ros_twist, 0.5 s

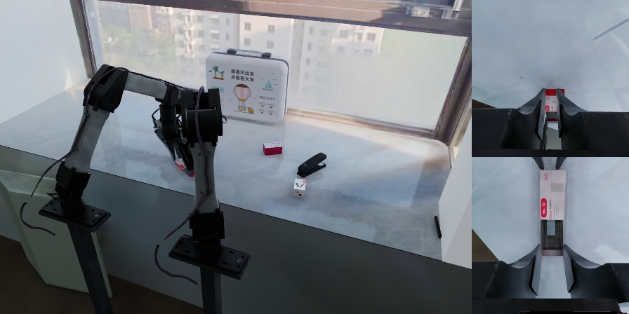R 313 -21 29, 35 52 -78, 83 -55 0, 32. L 379 85 20, 0 1 -100, 82 -58 0, 16. Camera -645 -562 794, 78 31 -55, 37 -93 0

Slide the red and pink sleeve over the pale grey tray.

right_twist: {linear: {x: 0.000, y: -0.001, z: 0.000}, angular: {x: 0.00, y: 0.00, z: 0.01}}
right_gripper: {position: 0.030}
left_twist: {linear: {x: 0.000, y: -0.001, z: -0.001}, angular: {x: 0.00, y: 0.00, z: 0.00}}
left_gripper: {position: 0.016}
